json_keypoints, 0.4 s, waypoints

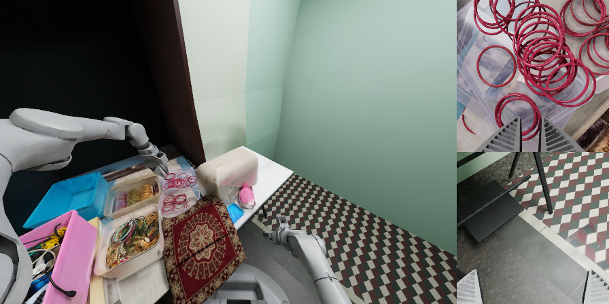R 429 -236 -200, 48 -2 -88, 0 -100 2, 119. L 634 438 99, 19 -7 -98, -91 36 -20, 21. Base. Camera 49 26 651, 84 2 -55, 1 -100 -2
{"right": {"points": [371.6, -233.9, -94.8, 429.3, -166.7, -201.5, 429.3, -305.6, -198.5]}, "left": {"points": [611.5, 447.2, 216.6, 615.6, 445.6, 95.0, 652.5, 431.1, 103.2]}, "base": [0.0, 0.0, 0.000]}

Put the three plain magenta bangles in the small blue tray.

{"right": {"points": [371.5, -234.0, -94.7, 429.3, -166.8, -201.3, 429.3, -305.6, -198.4]}, "left": {"points": [612.6, 444.7, 181.6, 612.1, 444.7, 59.6, 652.7, 432.1, 67.1]}}
